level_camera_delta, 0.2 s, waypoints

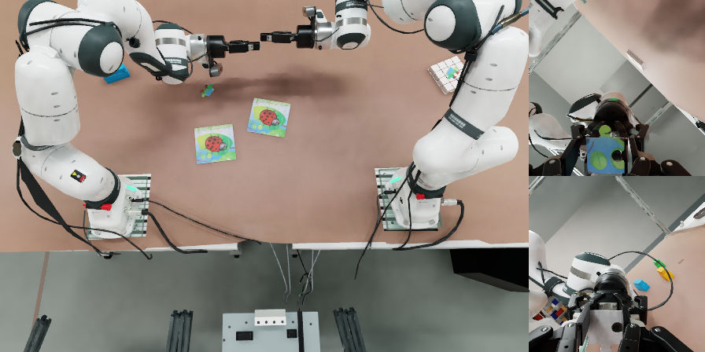R -10 940 790, -100 -1 -1, -1 71 71, 38. L -30 957 769, 100 -1 2, 0 71 71, 56. Camera 1165, -1 96 30, 100 1 0

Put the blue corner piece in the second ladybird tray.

R500500500500500500490 L502503501500500502499
